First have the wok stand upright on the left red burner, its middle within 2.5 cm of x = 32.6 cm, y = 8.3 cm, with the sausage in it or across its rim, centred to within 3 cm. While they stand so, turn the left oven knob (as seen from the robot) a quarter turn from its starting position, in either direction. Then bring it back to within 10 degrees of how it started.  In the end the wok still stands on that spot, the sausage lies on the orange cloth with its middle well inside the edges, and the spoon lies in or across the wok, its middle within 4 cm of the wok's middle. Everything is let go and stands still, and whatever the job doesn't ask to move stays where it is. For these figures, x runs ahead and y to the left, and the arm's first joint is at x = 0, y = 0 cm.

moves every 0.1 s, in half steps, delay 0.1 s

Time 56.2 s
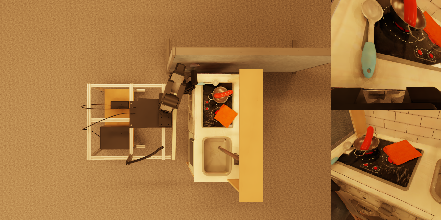C592 R552999270571563469502455411019

R503502513
R502500505
hold
hold
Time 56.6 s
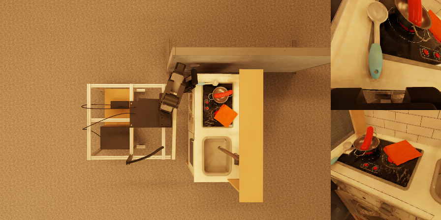C592 R552999272571564472502459409019

R500498496
R500498496
R500498496
hold
R500498496
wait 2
R499502497
R499504497
R500508496
R501510494
R503510495
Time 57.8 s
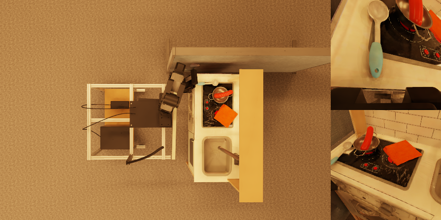C592 R552999272571564472503458409019

R501512494
R501510494
R503510495
R502508496
